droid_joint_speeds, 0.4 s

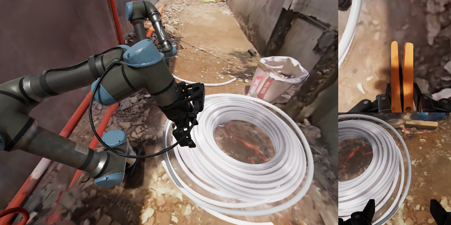R joints -72 -54 -111 -77 83 15, 380 -488 581, 50 2 -86, 3 -100 -1, 88. L joints -138 -65 -152 -54 92 40, 57 183 202, 0 1 -100, -100 -2 0, 35. Camera 372 -802 998, -17 68 -71, 97 24 0

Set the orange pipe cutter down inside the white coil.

[0.00, 0.00, 0.00, 0.00, 0.00, 0.00, 0.00, 0.32, -0.28, 0.58, -0.29, 0.00, 0.67, 0.71]
